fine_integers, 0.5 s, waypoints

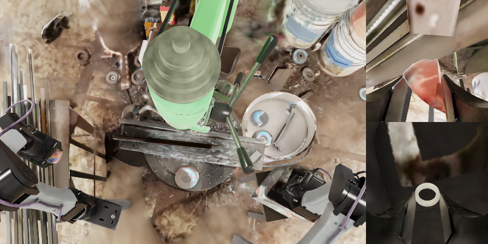R 261 -381 -215, 34 -16 -93, -48 -88 -2, 35. L 127 513 -41, -3 14 -99, 98 -17 -5, 49. Camera 119 24 965, 25 8 -96, 29 -96 0
26115,-38072,-21461,29190,-7520,5770,3478,12723,51348,-4081,-23161,-19350,-1027,4901

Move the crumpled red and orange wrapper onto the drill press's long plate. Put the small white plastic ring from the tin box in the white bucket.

22737,-37112,-15329,29601,-7580,3607,0,13258,47146,-2261,-25229,-16592,-1659,716
